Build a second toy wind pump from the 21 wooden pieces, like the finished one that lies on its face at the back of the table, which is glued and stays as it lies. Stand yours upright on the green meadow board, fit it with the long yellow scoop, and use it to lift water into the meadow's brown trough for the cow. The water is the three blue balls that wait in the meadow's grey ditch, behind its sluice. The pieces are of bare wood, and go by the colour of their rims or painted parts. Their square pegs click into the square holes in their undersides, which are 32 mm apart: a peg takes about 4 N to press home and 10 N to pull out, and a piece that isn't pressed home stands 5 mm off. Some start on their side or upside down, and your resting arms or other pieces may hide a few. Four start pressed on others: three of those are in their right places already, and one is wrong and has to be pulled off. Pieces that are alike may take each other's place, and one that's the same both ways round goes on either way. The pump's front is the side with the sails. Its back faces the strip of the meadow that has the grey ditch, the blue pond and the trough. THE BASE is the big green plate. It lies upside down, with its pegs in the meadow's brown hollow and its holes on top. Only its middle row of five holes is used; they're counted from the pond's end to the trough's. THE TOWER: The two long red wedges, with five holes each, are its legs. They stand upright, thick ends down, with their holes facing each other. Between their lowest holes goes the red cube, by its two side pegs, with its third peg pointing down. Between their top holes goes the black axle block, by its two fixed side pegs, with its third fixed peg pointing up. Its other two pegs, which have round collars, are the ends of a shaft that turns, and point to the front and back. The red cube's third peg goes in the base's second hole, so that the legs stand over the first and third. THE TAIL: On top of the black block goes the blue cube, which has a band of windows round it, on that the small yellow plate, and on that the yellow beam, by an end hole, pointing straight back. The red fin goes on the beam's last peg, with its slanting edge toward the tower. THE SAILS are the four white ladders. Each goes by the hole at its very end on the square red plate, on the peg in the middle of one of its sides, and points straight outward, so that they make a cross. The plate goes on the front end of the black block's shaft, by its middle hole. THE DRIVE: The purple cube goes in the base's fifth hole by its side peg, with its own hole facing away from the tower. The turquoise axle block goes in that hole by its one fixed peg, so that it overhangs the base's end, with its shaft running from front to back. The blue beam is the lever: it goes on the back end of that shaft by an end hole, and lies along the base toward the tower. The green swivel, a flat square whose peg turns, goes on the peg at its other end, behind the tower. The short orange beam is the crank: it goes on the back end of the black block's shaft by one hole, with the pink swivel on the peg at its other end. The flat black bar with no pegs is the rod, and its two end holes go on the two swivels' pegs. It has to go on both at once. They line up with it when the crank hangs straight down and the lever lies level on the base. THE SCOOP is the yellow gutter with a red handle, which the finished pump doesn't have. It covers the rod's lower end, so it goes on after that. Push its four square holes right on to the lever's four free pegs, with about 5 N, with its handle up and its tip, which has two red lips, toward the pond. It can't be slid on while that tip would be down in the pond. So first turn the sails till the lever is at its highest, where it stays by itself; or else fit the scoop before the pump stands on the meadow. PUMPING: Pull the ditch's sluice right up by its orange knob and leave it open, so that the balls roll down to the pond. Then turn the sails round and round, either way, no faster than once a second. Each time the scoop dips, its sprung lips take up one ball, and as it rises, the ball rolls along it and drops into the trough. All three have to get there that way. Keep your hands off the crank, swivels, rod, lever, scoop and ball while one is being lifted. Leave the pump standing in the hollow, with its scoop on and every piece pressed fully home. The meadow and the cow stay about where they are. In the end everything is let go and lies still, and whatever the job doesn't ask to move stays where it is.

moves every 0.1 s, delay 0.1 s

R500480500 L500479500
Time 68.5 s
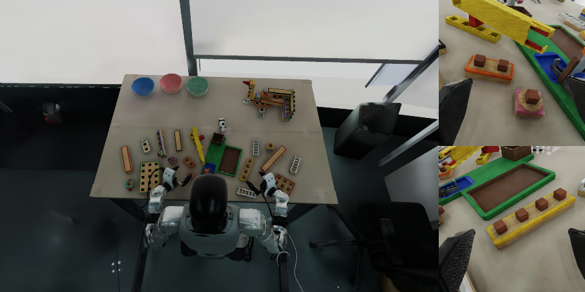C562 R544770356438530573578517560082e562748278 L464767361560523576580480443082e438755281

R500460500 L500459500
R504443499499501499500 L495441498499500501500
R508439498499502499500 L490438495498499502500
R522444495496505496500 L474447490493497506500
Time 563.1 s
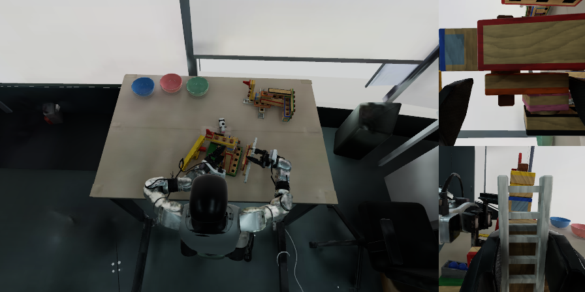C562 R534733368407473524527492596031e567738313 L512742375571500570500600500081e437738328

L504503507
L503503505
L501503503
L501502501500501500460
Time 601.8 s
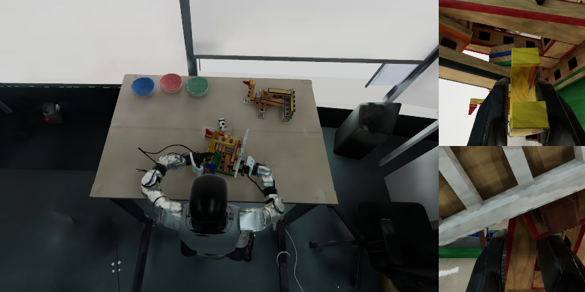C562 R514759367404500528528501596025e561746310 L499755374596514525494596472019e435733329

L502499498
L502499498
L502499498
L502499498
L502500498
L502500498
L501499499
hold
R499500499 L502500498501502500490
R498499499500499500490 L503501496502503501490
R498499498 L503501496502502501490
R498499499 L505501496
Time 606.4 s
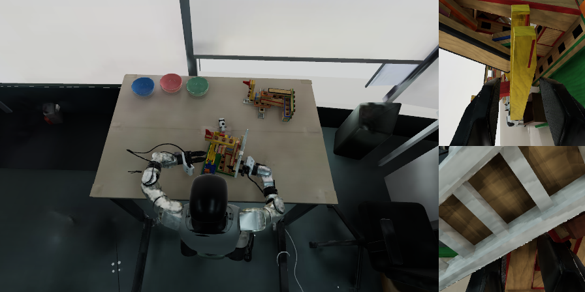C562 R514759367404500527527500596025e561746310 L490756374597514522492596473033e436731331

hold
hold
hold
hold
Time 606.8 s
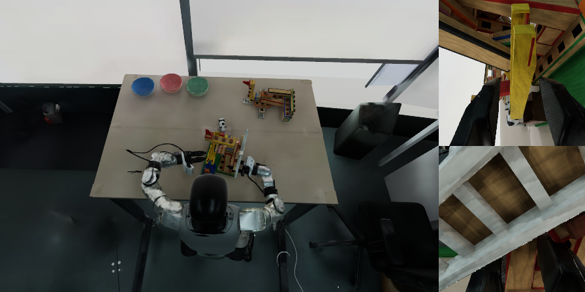C562 R514759367404500527527500596025e561746310 L489755374597514522492596473033e436731331

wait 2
L500492504493497497500
R501500501 L500484508487494494500
R501499501 L500476511482491490500
R502499502 L501475511481490490500
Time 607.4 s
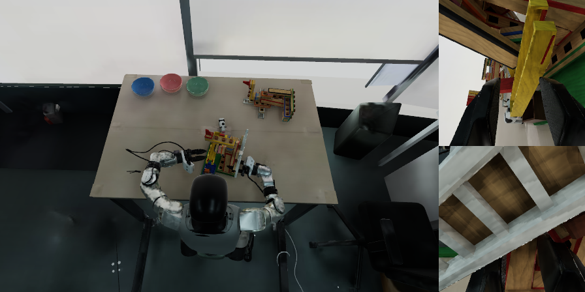C562 R514759367404501527527500596025e561746310 L489751377596513526498592462033e434730330

R502499502 L502479511480490489500
R502499502 L502484510479491489500
R502499501 L502489511479491490500
R501499501 L500491511480491490500
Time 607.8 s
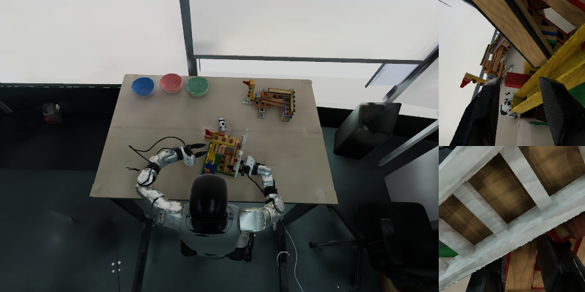C562 R514759367404500527527501596025e561746310 L490745380594510534513580442033e431727328

R501499501 L500494511480491491500
R501499501 L500495511480491491500
L500497511480491491466
L500499511480491491466
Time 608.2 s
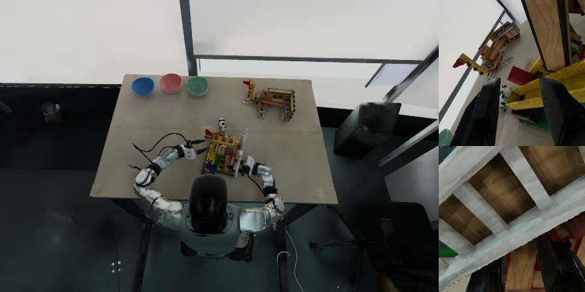C562 R514759367404501527527501596025e561746310 L490743384590510542527563427020e430726328

L499500511480490491480
L499501511480490491500
L499502510480491491500
L499502511480491491500
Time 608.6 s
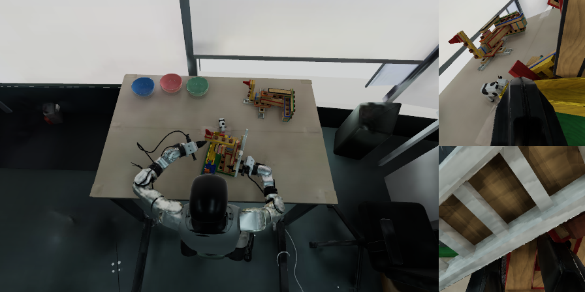C562 R514758367404501527527501596025e561746310 L490743388586512550541541419000e430725328

L499502511480491491500
L500502511481491490500
L500502510481491490500
L501502510481491490500
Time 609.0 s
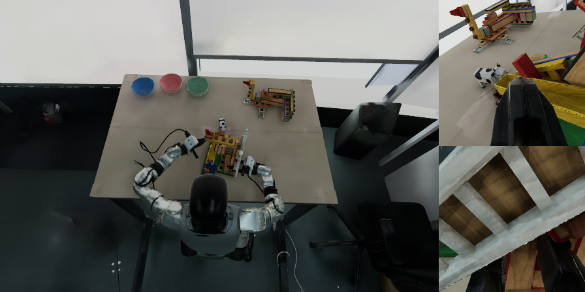C562 R514758367404501527527501596025e561746310 L490745392581517556554516417000e430724329

L500502510481491491500
L501504510481492491500
L500505510481492490500
L499506511481491490500
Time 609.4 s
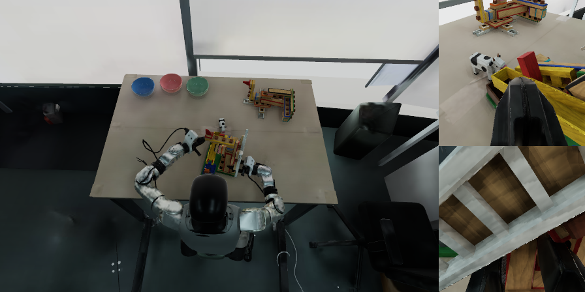C562 R514759367404501527527501596025e561746310 L491747395578523559562492422000e432724330

L497507512481490491500
L498507511481491491500
L498509511481491491500
L498510511481490491500
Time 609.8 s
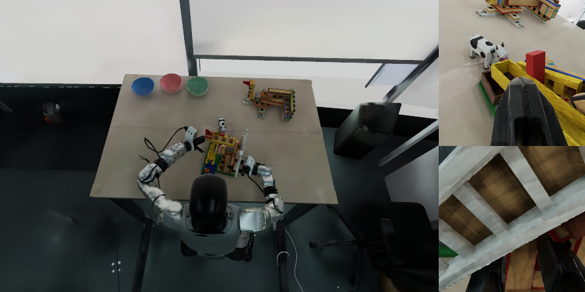C562 R514759367404501527527501596025e561746310 L490750399573531561568468434000e435724333

L498514511481490491500
L498517511481490491500
L498519510483491491500e514514506
L497517508486493493500e513515504
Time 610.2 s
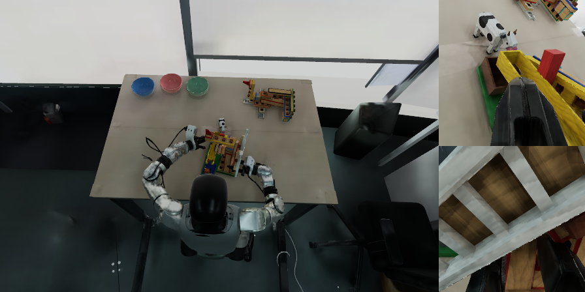C562 R514759367404501527527501596025e561746310 L491757403569539561571448453000e439726335

L495514507490494495500
L496509506493496497500
L500508503495497498500
L503507501495498498500
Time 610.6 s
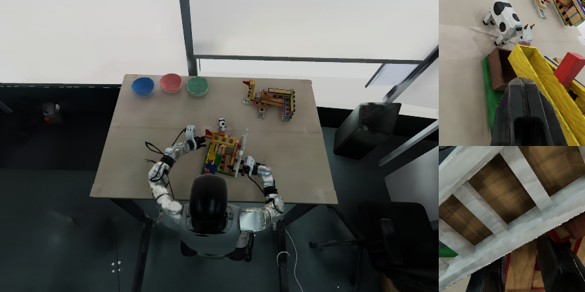C562 R514759367404501527527501596025e561746310 L490762404567542561571440463000e443730336

L505504501496498498500
L505505501496498497500e509509501
L505504502496498497500e509510501
L503504502497498499500
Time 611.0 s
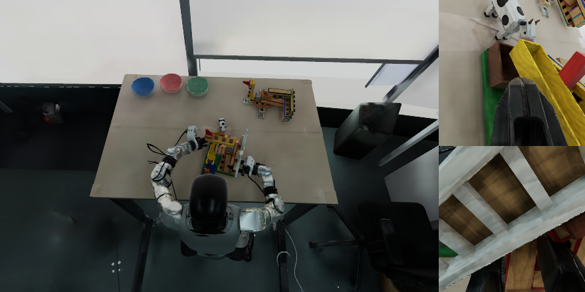C562 R514759367404501527527501596025e561746310 L493764404567543560569435469000e445731337

L499502502
hold
hold
hold
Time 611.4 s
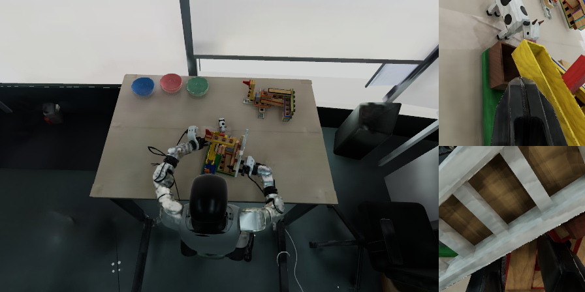C562 R514759367404501527527501596025e561746310 L492764405566544561570435471000e447733337

L501501499
hold
hold
hold
hold
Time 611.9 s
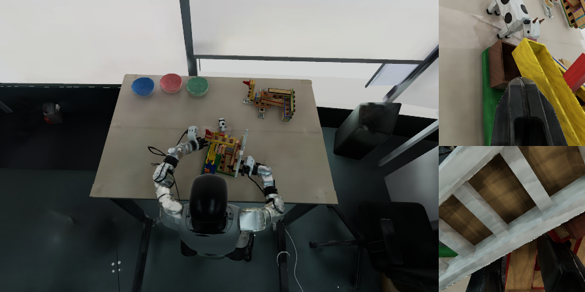C562 R514759367404501527527501596025e561746310 L493765405566544561570435471000e447733337

L502499499
L503498498
L505497496500501499500
L505495496
L504495496
L504495497500500498500
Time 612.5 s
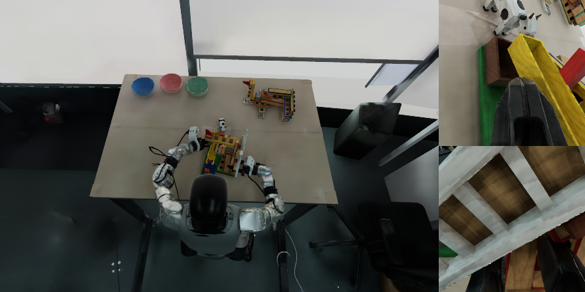C562 R514759367404501527527501596025e561746310 L494764404566545560570435470000e446734336

L504496498e502507498
L503497499e503507498
L502497500
L503497500
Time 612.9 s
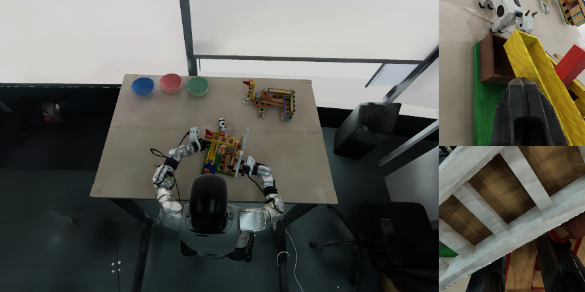C562 R514758367404501527527501596025e561746310 L495764403567544560569434471000e447735335

L504498500
L505498499
L506498499
L507498499
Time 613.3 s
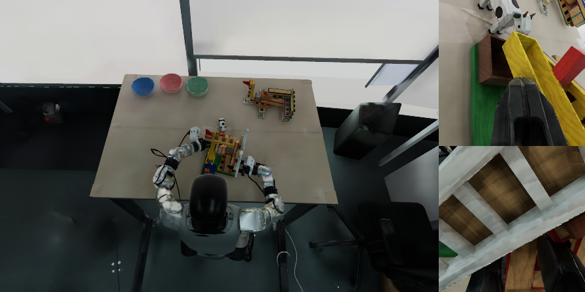C562 R514758367404501527527501596025e561746310 L495764403566544560570435471000e447736335

L507498498
L508498498
L509498497
L500500500500500500500
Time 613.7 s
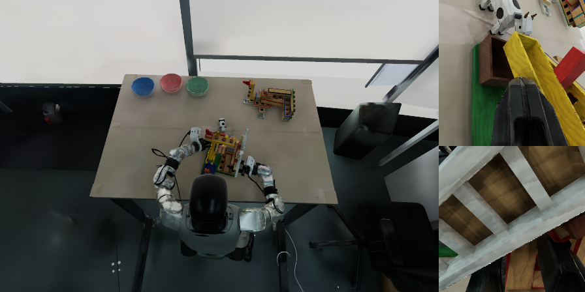C562 R514758367404501527527501596025e561746310 L496764403565545561571435472000e447736335

hold
hold
hold
L502499499
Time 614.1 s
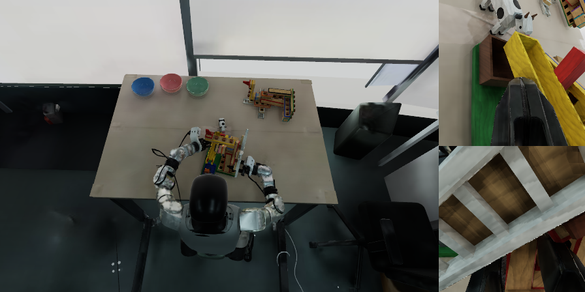C562 R514758367404501527527501596025e561746310 L496764403565545561571435472000e447736335

R499500500 L503499499
R498500499 L506498499500501499500
R497499498500499501490 L508497498
R497499498 L508497498
R497499498 L511496497500503498500
R496499498 L513495497500504497500
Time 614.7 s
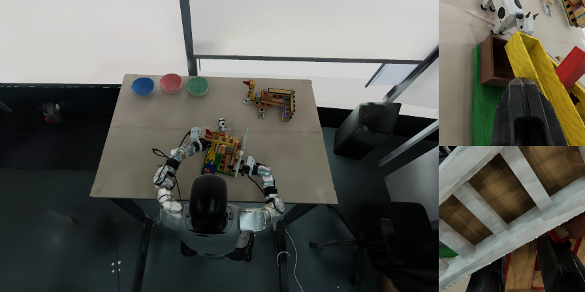C562 R514758367404501527527501596025e561746310 L496764403564546562572436473000e447736335

R496499498500498501490 L513495497500504497500
R495499497 L513496496500504497500
R495499496500497501490 L515497494499504497500
R495499497 L513496495499504497500
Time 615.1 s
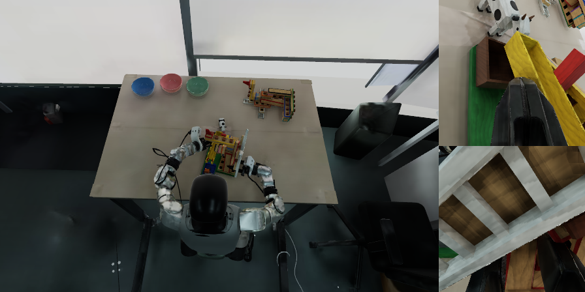C562 R514758367404500527527501596025e561746310 L497763404565545561571435472000e448735336

R495499497 L512496496500503497500
R495499497 L511496496500503497500
R495499497 L511496496500503497500
R495499497 L511496496500503497500
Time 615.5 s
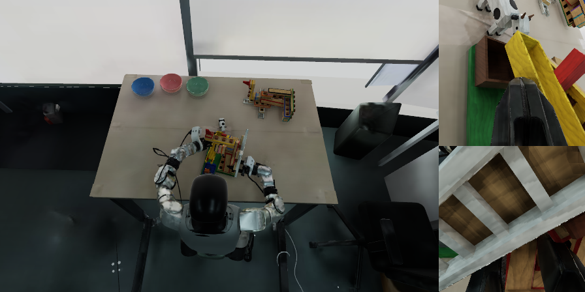C562 R513758367404500527527501596025e561746310 L497763404565545561571435472000e447736335

R495499497 L511496496500503497500
R495499497 L511496496500503497500
R496499498 L510496496500503497500
R496499498 L510496496500503497500
R496499498 L510496496500503497500
R498499499 L495494495502501499500
R499500500500500500490 L480492495504498501500
R500500500 L482492495504498502500
R502500501 L482485490507493503500
R503501501500502500490 L485478481510491504500
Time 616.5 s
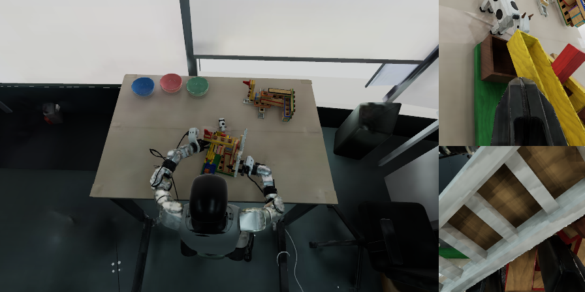C562 R513758367404500526526501596025e561746310 L492762401563544564573438471000e442738331

R504501502 L489473477512492503500
R504501502 L492467476514492503500e485515473
R503501501 L490467475514491503500e487515472
R503501502 L489470478514491504500
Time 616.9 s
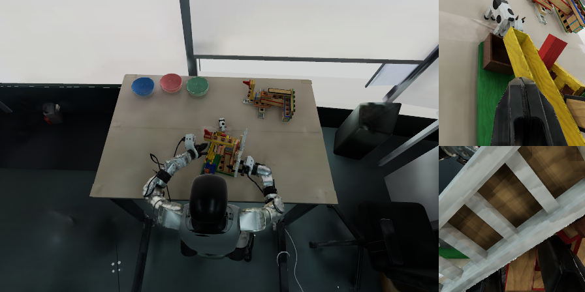C562 R513758367404500526526501596025e561746310 L489755390556538573577443470000e435742322

R503501502 L489470476515490506500
R503501502 L488475471515490507500
R503501501 L490480473513491507500
R503501501 L493486472512492509540
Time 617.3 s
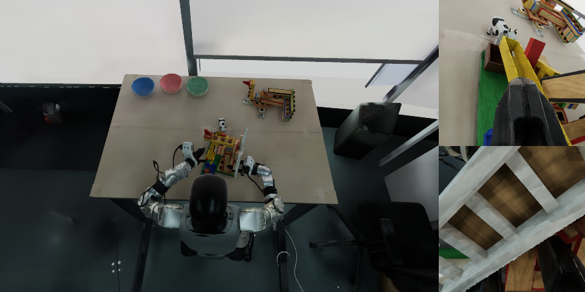C562 R513758367404500527527501596025e561746310 L486747380548529583583453469000e431746314

R502500501 L495494468512492512540
L496498470509494511531
L500505471508495512511
L502514470506496514500
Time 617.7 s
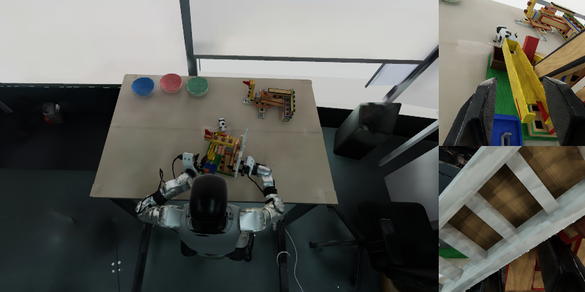C562 R514758367404500527527501596025e561746310 L486746370539524589589467469041e430748306

L503518470505496514500
L504520472505498514500
L505521475503498513500e501504486
L505521478502498512500e501502490
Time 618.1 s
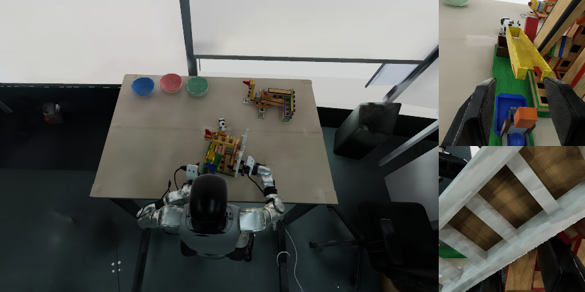C562 R514758367404500527527501596025e561746310 L487753361533524591594483471041e431750301

L505518481502499509500
L502514486501499506500
L502514491500499506500
L503513494500499505500
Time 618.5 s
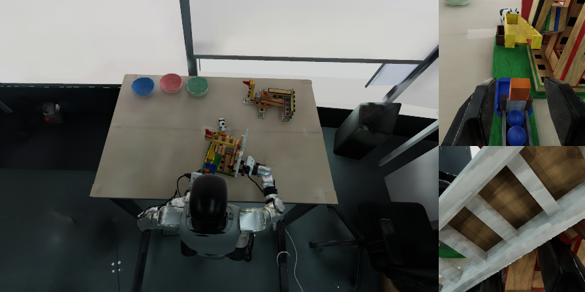C562 R514758367404500527527501596025e561746310 L489757356531524592595492470041e432752299

L502514495499499506500
L501514496499499505500
L501513496499499505500
L501512496500498505500
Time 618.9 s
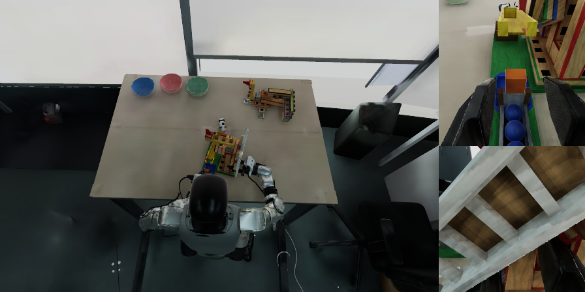C562 R514758367404500527527501596025e561746310 L490760356530525592595497470041e433753299

L502512496500499505500
L501510496500499504500e501500502
L499508496e499499502
L499505496
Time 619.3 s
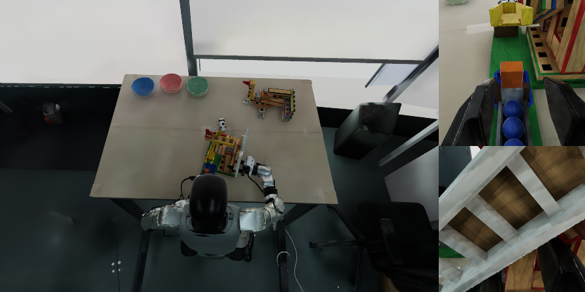C562 R514758367404500527527501596025e561746310 L491762356529525593595501470041e434754299

L498505496
L498504497
L498504496
L498503497
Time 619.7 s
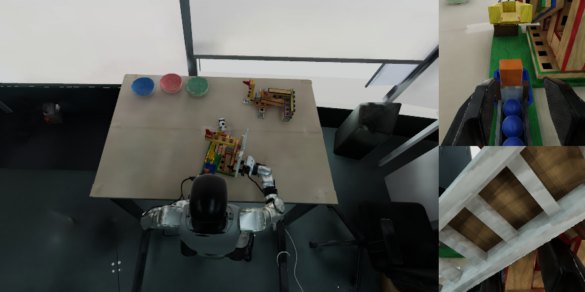C562 R514758367404500527527501596025e561746310 L491763355528526592596501471041e434753300

L499501498
hold
hold
hold
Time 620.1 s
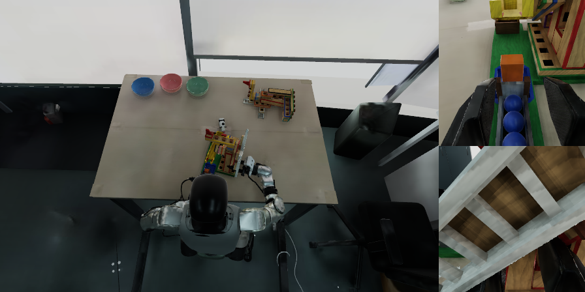C562 R514758367404500527527501596025e561746310 L491763355527526593596501471041e434753300

hold
L500501508
L499502514500499499500
L498503517
L499503511
L500503510
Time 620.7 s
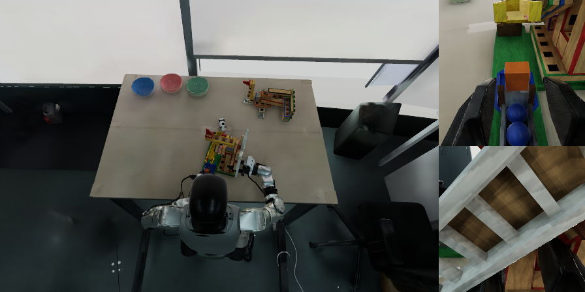C562 R514758367404500527527501596025e561746310 L491764359527525593596501472041e435754301

L501503509
L501502510
L500502509
L500502509
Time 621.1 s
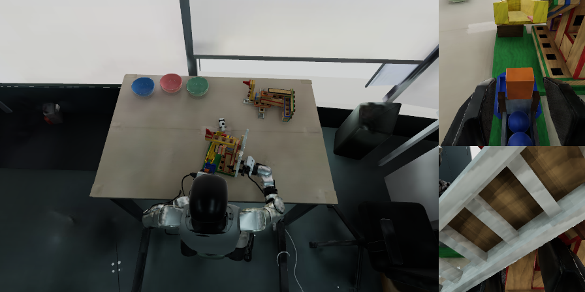C562 R514758367404500527527501596025e561746310 L491764361527526593596501472041e436754303

L501502510
L501501508
L500501505
L500500503
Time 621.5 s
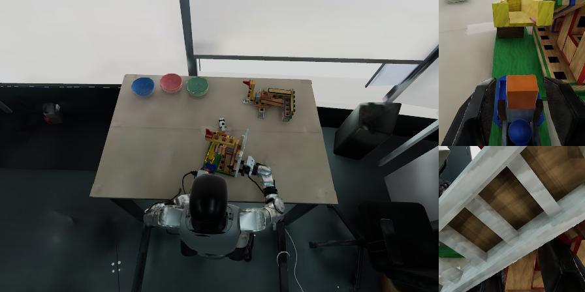C562 R514758367404500527527501596025e561746310 L492765363527526593596501472041e436754304

L500500503500499499460
L500500503500499499460
L499499503500499499474
L501499502500500499481
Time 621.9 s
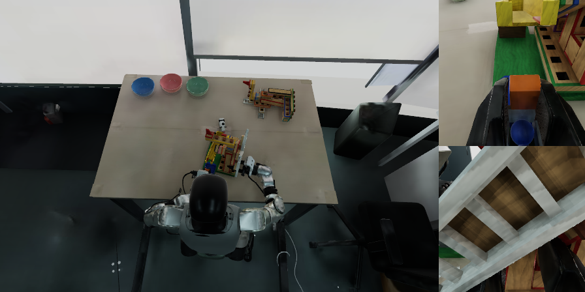C562 R514758367404500527527501596025e561746310 L491765364526526593596500473020e437754304

L501499501500500500481
L500499501500500500481
L500499501
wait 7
L500496501
L500493500
L500491500
